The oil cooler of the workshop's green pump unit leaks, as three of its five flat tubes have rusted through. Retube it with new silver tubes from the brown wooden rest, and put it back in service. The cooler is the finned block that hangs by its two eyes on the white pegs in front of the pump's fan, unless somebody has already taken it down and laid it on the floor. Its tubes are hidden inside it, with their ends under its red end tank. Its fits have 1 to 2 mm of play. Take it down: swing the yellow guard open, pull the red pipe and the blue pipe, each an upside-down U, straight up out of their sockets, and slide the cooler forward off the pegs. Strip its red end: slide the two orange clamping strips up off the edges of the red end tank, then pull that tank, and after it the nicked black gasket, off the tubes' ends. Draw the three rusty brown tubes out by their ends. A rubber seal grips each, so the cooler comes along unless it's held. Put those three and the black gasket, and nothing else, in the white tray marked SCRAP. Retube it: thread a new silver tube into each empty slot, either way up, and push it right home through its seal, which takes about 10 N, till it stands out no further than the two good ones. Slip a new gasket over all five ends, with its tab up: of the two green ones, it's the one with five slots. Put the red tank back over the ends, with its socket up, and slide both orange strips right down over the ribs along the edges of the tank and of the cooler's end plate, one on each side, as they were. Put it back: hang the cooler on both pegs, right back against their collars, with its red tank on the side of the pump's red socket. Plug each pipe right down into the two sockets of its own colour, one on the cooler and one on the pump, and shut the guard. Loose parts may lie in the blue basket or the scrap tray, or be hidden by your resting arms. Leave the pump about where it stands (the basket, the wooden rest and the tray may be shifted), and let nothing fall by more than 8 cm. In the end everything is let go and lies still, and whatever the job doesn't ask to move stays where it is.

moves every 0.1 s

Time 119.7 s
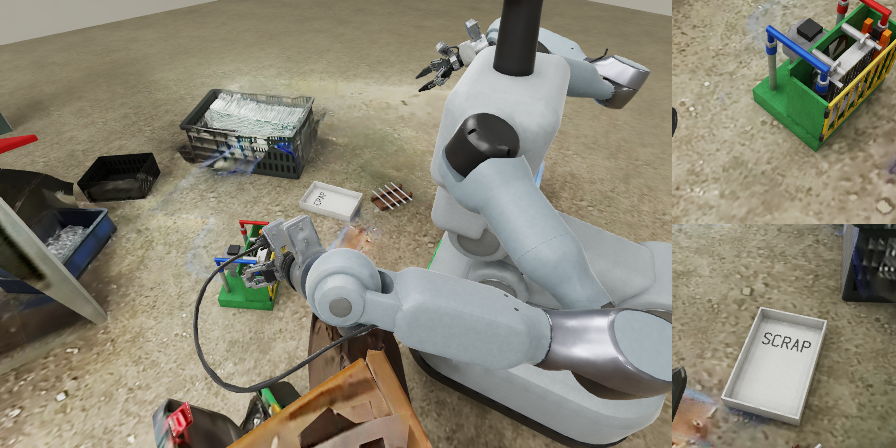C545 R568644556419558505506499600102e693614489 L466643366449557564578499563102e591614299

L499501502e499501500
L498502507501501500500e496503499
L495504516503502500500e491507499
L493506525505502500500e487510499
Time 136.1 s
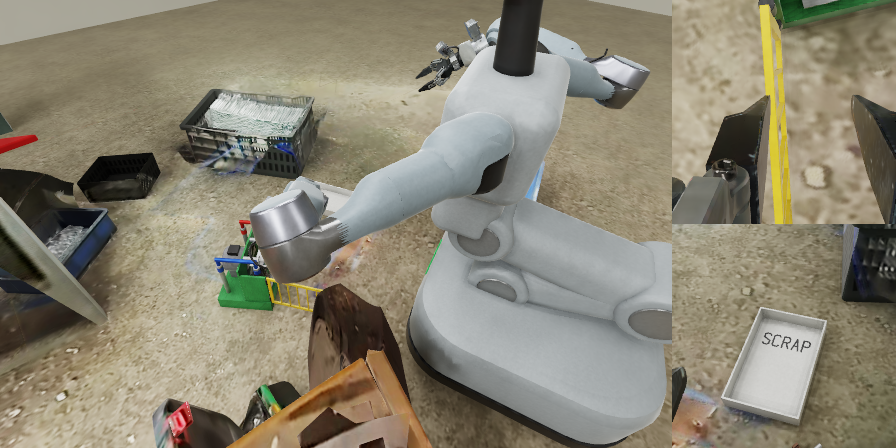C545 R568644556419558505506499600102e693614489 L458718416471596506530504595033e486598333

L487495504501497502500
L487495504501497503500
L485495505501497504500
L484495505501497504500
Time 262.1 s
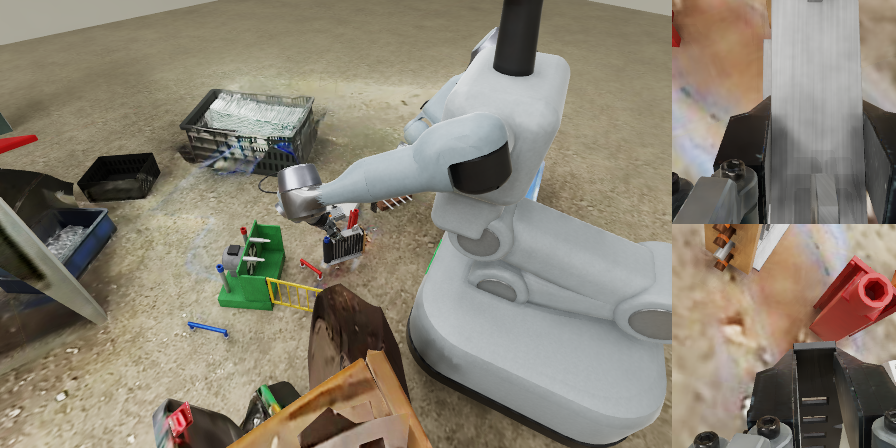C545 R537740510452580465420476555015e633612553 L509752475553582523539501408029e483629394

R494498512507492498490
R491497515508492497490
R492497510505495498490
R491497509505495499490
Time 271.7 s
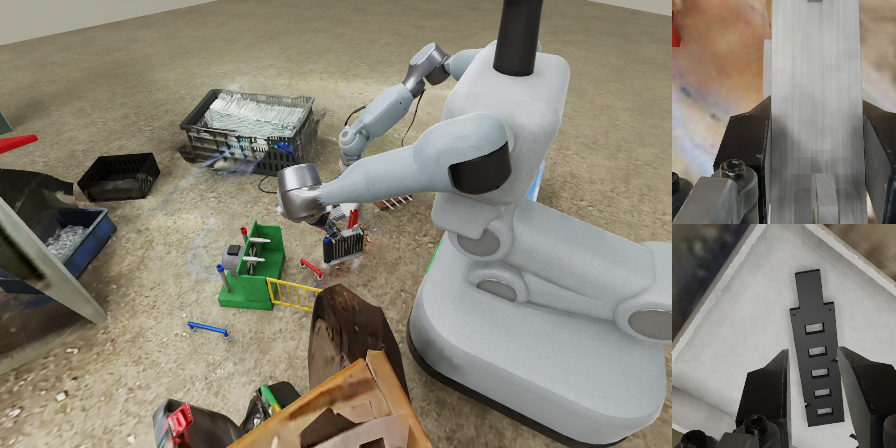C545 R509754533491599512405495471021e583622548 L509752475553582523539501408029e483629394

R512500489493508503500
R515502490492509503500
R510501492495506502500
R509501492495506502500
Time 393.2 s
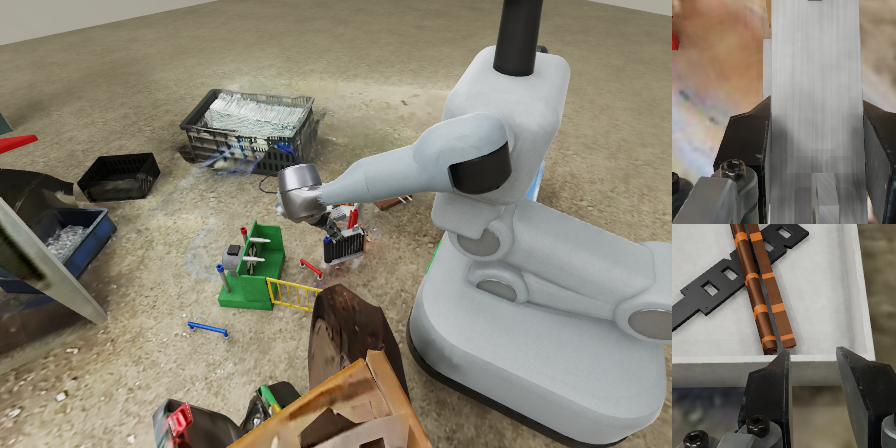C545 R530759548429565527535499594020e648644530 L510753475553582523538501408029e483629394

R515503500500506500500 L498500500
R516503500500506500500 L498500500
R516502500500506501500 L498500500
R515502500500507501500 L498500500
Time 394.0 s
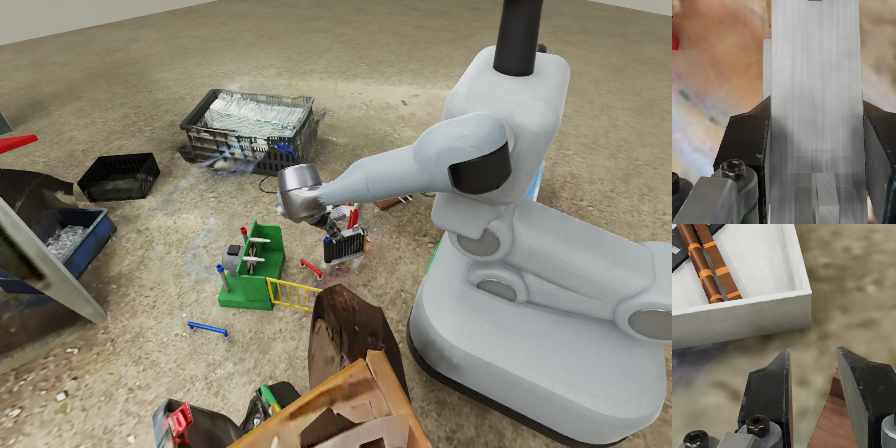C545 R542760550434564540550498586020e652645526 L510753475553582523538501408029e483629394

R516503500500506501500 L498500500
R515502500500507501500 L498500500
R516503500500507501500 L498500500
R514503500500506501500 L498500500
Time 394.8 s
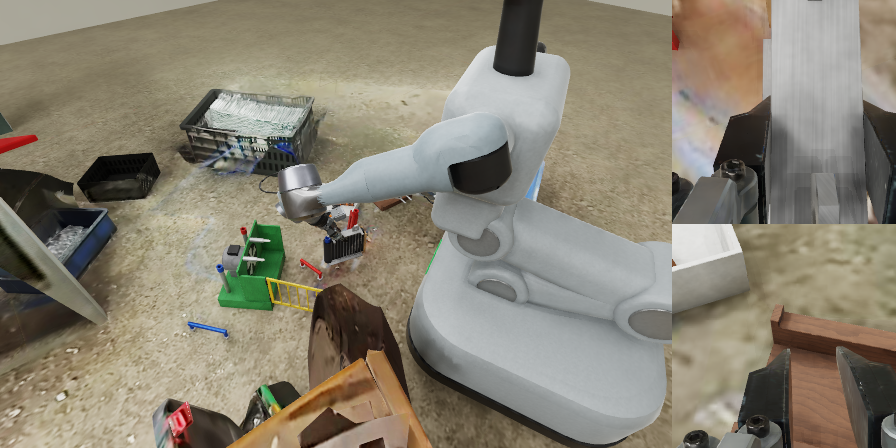C545 R553762550440561552565499576020e656646522 L510753475553582523538501408029e483629394

R517503502500507500500 L498500500
R516503502500506501500 L498500500
R515503501500506501500 L498500500
R517504502501506500500
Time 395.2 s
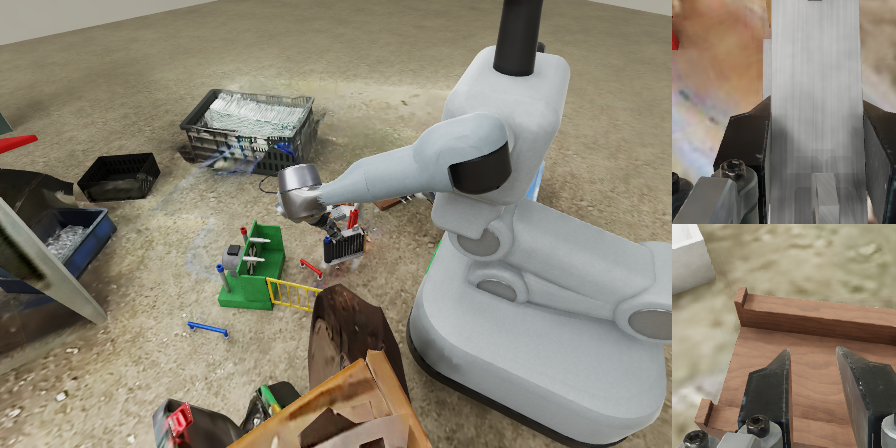C545 R559762551444560557571499570020e658647519 L510753475553582523538501408029e483629394

R516503502501506501500 L498500500
R515503502500506501500 L498500500
R514503502500505500500
R512502502501505500500 L498500500
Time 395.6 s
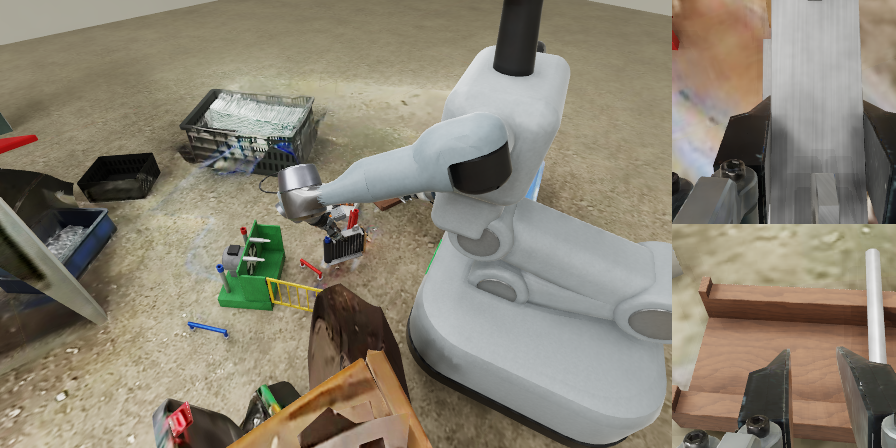C545 R563763552447559561575500566020e659648517 L510753475553582523538501408029e483629394

R511502501500505500500 L498500500
R510503501500504501500 L498500500
R507503504500503501500
R506505504
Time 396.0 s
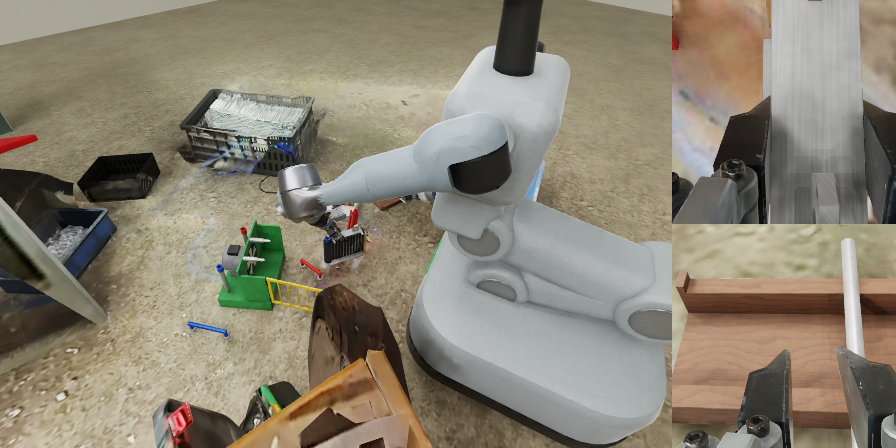C545 R566764552450559563579500562020e660649515 L510753475553582523538501408029e483629394

R505504506500502500500e503505490 L498500500
R504504506501503500500e503506488 L498500500
R505505504
R505505505500502500500
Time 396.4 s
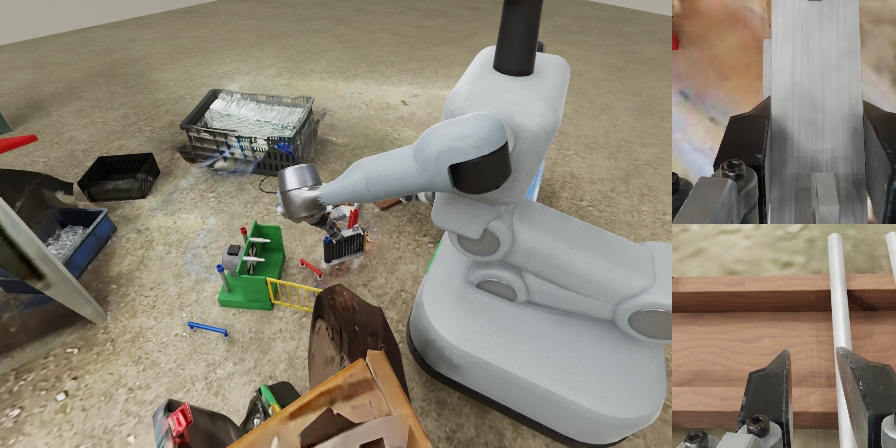C545 R567765553451559565580500560020e660650513 L510753475553582523538501408029e483629394

R504503506 L498500500
R503503505500502500500
R503503505500503500500e501506490 L498500500
R503503505e502506488 L498500500
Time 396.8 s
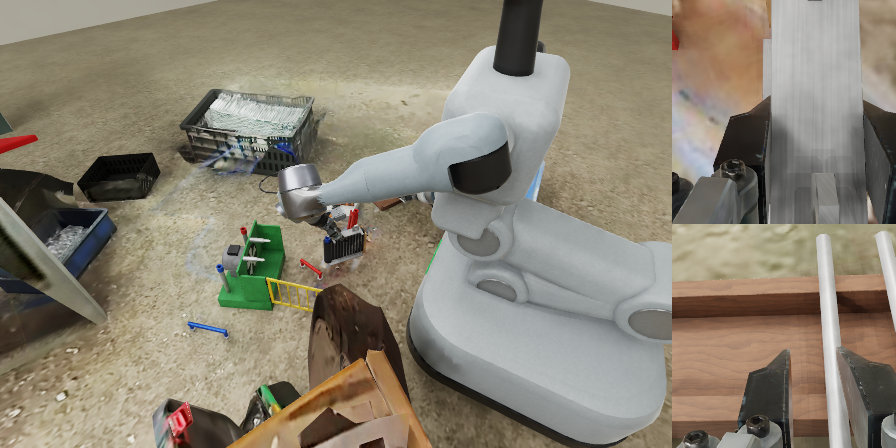C545 R568766555453558566582500558020e660652511 L510753475553582523538501408029e483629394

R505504504500502500500
R506505505501502500500
R504504504
R502503504500502500500
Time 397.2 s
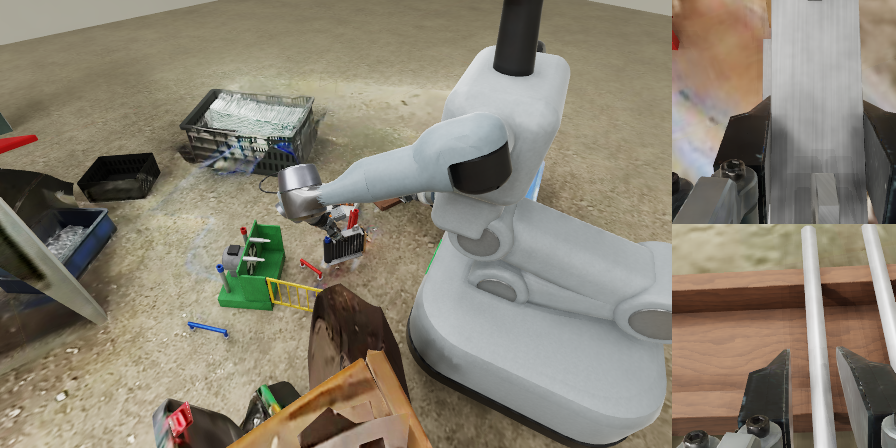C545 R569768556454558567583500556020e660653509 L510753475553582523538501408029e483629394

R501501503 L498500500
R501500502 L498500500
R502500502
R502501502
R502501501
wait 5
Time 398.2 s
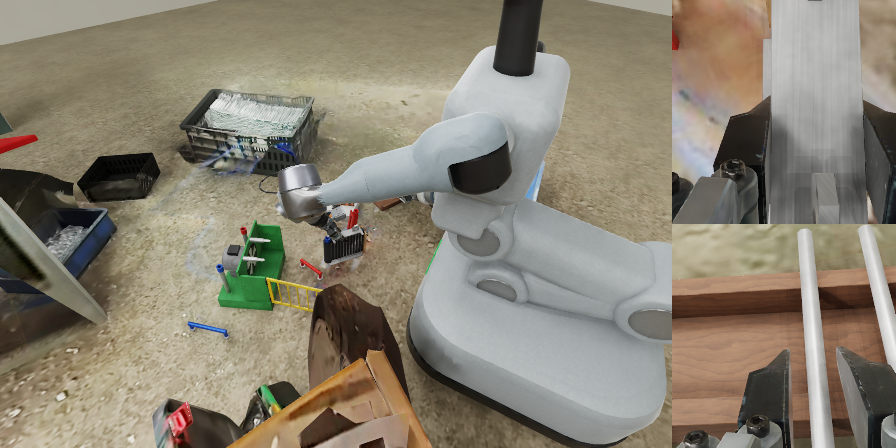C545 R569768557455558568583500555020e660653508 L510753475553582523538501408029e483629394

hold
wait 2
R499502502
R498503504
R496503506
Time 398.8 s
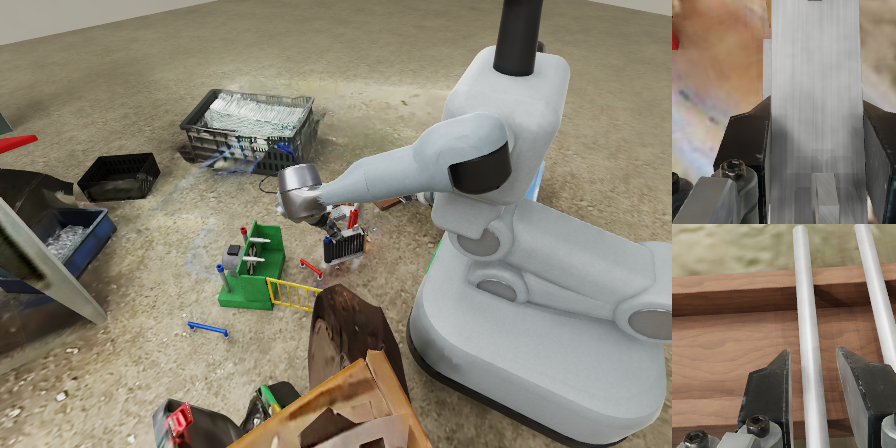C545 R569769558455558568583500555020e659654508 L510753475553582523538501408029e483629394

R496503505
R496503504
R496503504e499505493
R496502504e499505492
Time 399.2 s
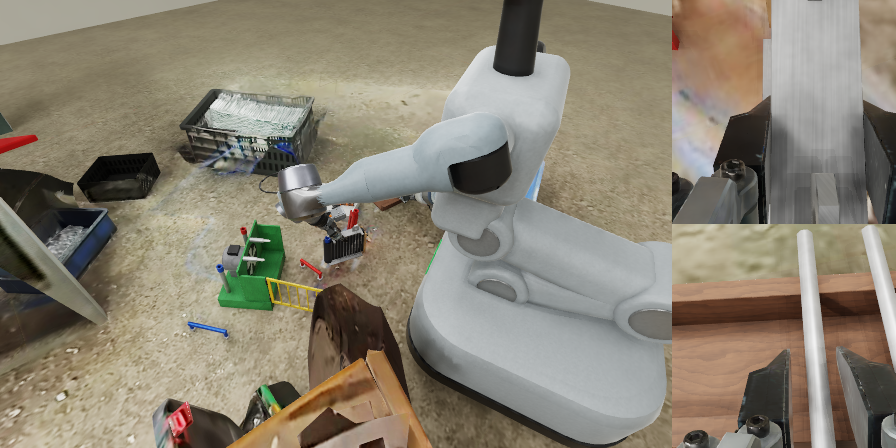C545 R567770559455558568583500555020e658655507 L510753475553582523538501408029e483629394

R500501503
R500502502
R499503502
R497503503
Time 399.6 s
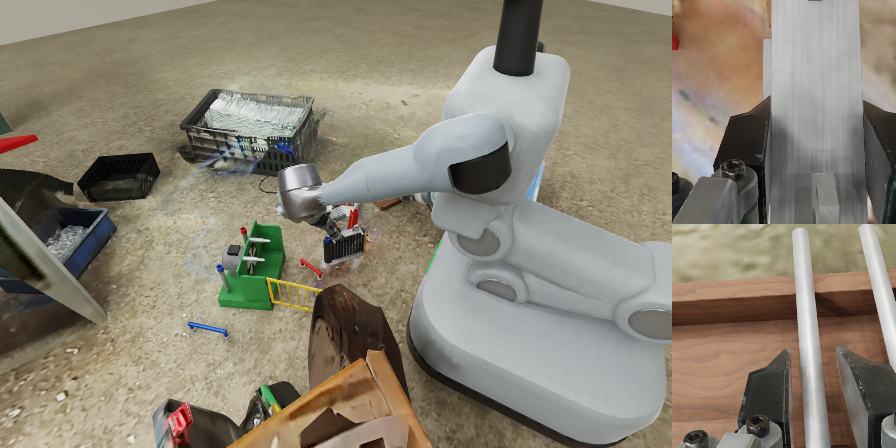C545 R568771560455558568584500555020e658656506 L510753475553582523538501408029e483629394

R496502504
R496502504
R497503504
R497503504 L498500500
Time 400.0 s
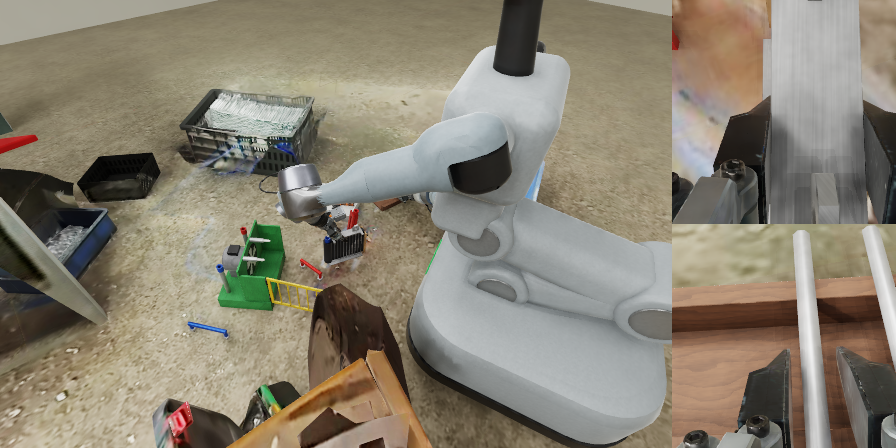C545 R567772562455558568583500555020e657657506 L510753475553582523538501408029e483629394

R497501503
R498500501501500501495e500503495
R498500500501500501495e501502495
R500501499500500500491
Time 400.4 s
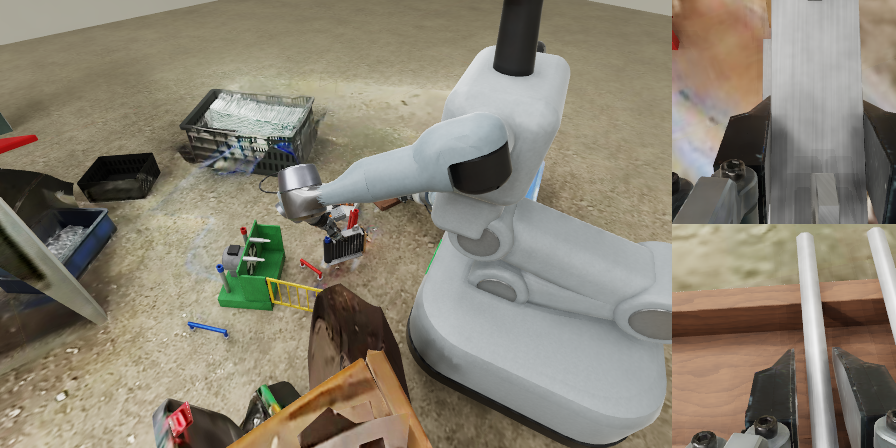C545 R566773562455557568584501555015e656658505 L510753475553582523538501408029e483629394

R501500501500499500492
R500499501500499500494
R501499501500500499495
R501499501500500500495
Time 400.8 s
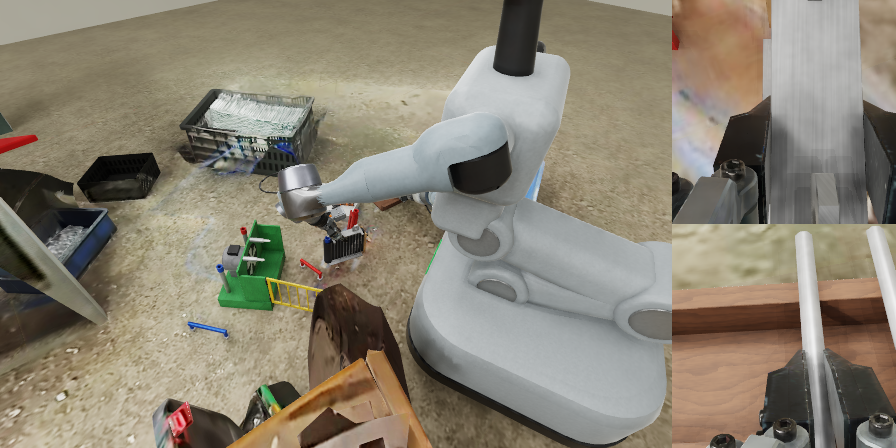C545 R566773562455558568583501555008e656658505 L510753475553582523538501408029e483629394

R500499501500500500495
R500499501500500500495
R500499501500500500505
hold
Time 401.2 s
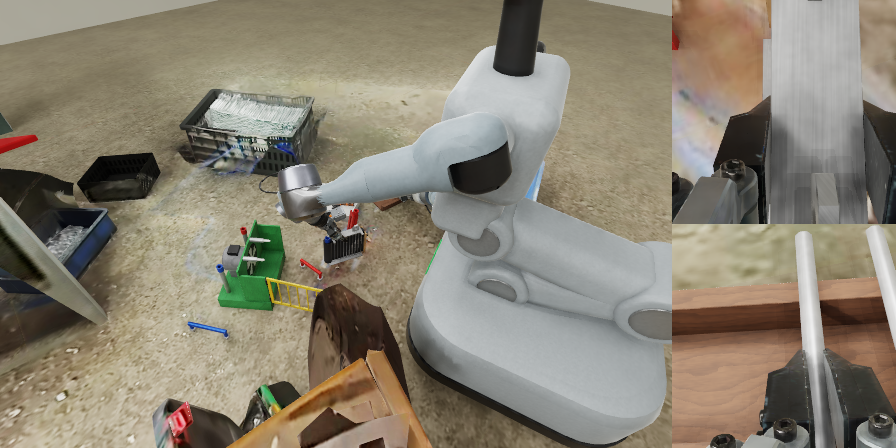C545 R566773562455558568584501555008e656658505 L510753475553582523538501408029e483629394

hold
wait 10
R500495498500498500500
R499489495
R498486494501497500500
